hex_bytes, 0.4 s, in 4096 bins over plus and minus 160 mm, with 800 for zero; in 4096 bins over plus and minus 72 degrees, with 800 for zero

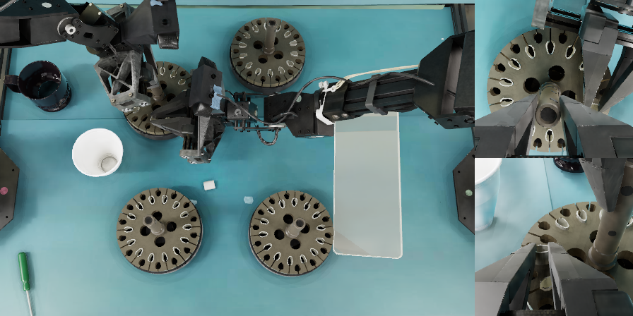R -127 746 284, -94 34 8, 9 1 100, 8. L -125 685 333, 40 91 7, 15 0 -99, 16. Camera 797, 1 96 28, 100 -1 0

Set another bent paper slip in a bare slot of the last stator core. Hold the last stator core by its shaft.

8087FF7FD7FF8107FDAB7800800800800800800FFF
